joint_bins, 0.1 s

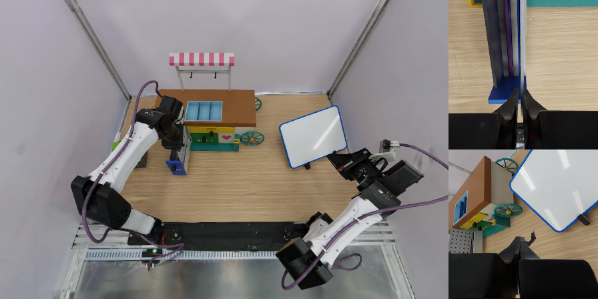R joints -55 40 46 -46 -60 14, 208 -342 251, 93 17 -31, -11 -69 -71, 0. L joints -20 87 82 -64 -6 -16, 298 206 180, 38 -3 -93, -5 -100 1, 3. Camera -116 13 863, 51 2 -86, -1 -100 -2

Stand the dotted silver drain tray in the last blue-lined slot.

128 128 128 128 128 128 0 128 128 128 128 128 128 0
